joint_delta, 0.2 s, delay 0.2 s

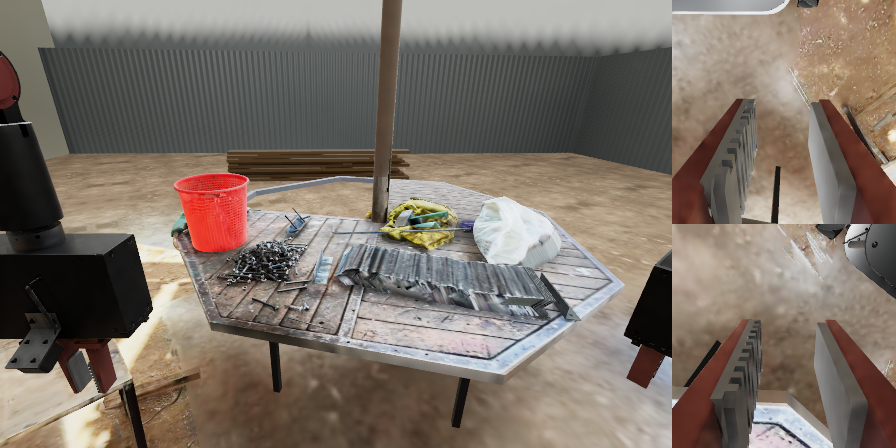R joints 66 77 -61 -88 -23 -77 -6, 393 -382 140, 1 1 -100, -57 82 0, 20. L joints -94 95 87 -106 -6 -78 -1, 351 257 170, 0 -1 -100, 0 100 -1, 20. Torso joints 132. Base. Head 0 23. Camera 95 0 451, 93 0 -37, 0 -100 1

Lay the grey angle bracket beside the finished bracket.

R500500500500500500500498 B519506495
